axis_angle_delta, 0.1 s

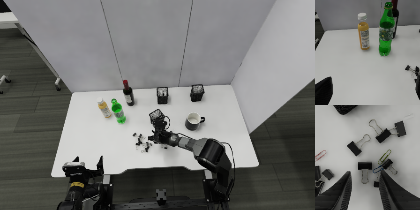R 268 -28 75, 29 -4 -96, -6 -100 2, 33. L 114 299 269, 89 1 -46, -1 -100 -4, 99. Camera -95 -14 1040, 53 0 -85, -3 -100 -2

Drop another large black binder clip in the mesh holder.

right position: 0.0 0.0 -0.4; rotation: 0.22 -0.01 0.98 0.2; gripper: 3.3
left position: 0.0 0.0 0.0
